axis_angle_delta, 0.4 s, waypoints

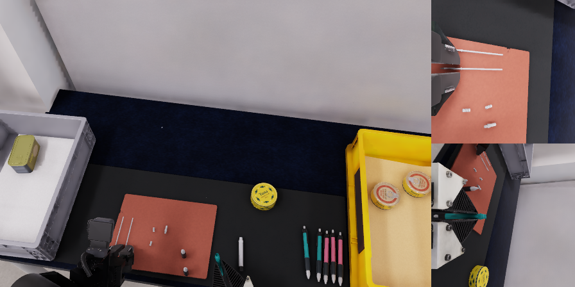R 422 14 88, 85 47 -24, 49 -87 0, 10. L 450 270 18, 64 4 -76, 5 -100 0, 12. Camera 167 -16 1001, 54 9 -83, 16 -99 0

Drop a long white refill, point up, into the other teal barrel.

right position: 0.0 0.0 0.0; rotation: -0.96 -0.21 0.19 0.1; gripper: 0.0
left position: 0.0 -0.1 0.0; rotation: -0.74 0.50 -0.45 0.3; gripper: 0.0
